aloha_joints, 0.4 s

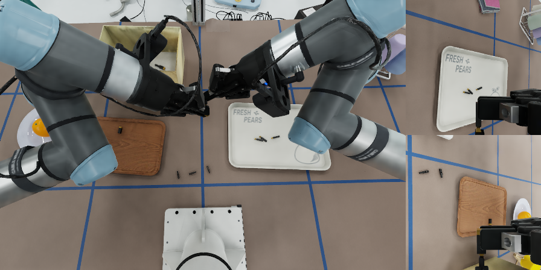R joints 38 -61 102 -43 126 -90, 410 -29 272, 1 71 -71, 1 71 71, 5. L joints -33 -122 -105 -134 -122 -90, 367 -14 273, -1 -71 -71, -1 -71 71, 10. Camera 189 -7 648, 30 -1 -95, -3 -100 0
[-0.569, -2.134, -1.831, -2.340, -2.121, -1.568, 0.11, 0.657, -1.056, 1.788, -0.742, 2.206, -1.563, 0.06]

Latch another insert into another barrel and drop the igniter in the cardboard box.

[-0.579, -2.142, -1.816, -2.347, -2.132, -1.569, 0.00, 0.647, -1.066, 1.805, -0.751, 2.196, -1.563, 0.00]
